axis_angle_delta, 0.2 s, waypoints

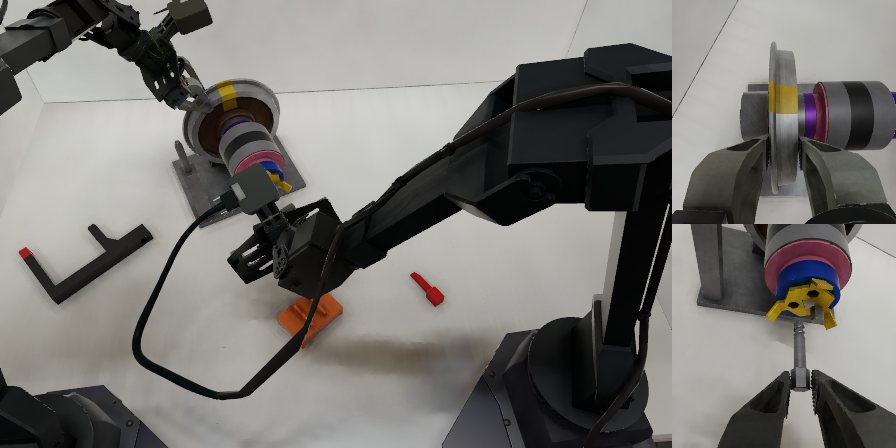R 293 27 132, 80 12 -59, 32 -92 24, 12. L 514 124 182, 13 -47 -87, -95 -30 1, 23. Camera -119 -3 715, 56 -8 -83, -15 -99 -1

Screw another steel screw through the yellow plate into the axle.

right position: 0.5 -0.1 -2.0; rotation: -0.98 0.21 0.01 2.4; gripper: 0.0
left position: 0.1 0.1 -0.2; rotation: 0.87 -0.39 -0.31 0.6; gripper: 0.1
